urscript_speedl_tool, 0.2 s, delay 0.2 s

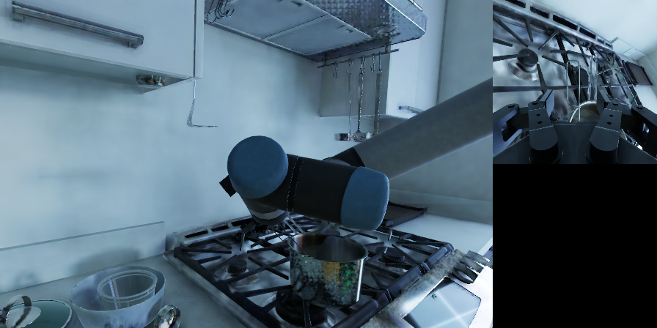R 67 167 584, 19 48 85, 74 -65 20, 52. Camera 371, 0 8 100, 100 -4 0

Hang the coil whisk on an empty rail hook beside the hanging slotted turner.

speedl(in_tool([0.004, -0.009, 0.004, 0.00, 0.00, 0.00]), a=5)
rq_move(99)
